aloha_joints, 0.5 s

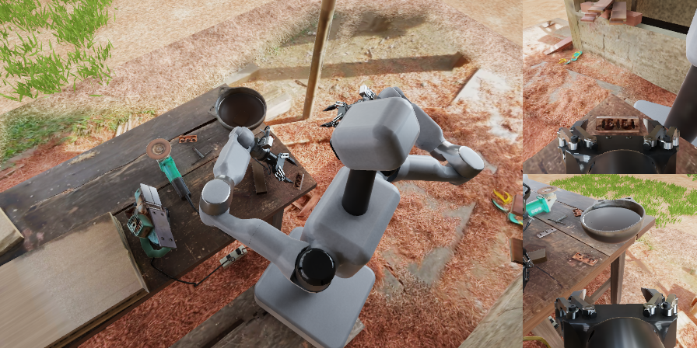R joints -133 52 110 121 49 -35 -51, 298 -462 143, 75 27 -61, 35 -94 1, 88. L joints 152 90 -104 -68 -54 -13 80, 272 -198 46, -72 -29 -63, -37 93 -1, 88. Camera 2 469 1228, 28 -43 -86, -83 -56 1
[2.656, 1.573, -1.817, -1.190, -0.939, -0.233, 1.390, 1.00, -2.317, 0.900, 1.922, 2.119, 0.858, -0.606, -0.893, 1.00]

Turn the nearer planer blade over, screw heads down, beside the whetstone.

[2.650, 1.586, -1.774, -1.199, -0.947, -0.248, 1.354, 1.00, -2.317, 0.900, 1.922, 2.119, 0.858, -0.606, -0.893, 1.00]
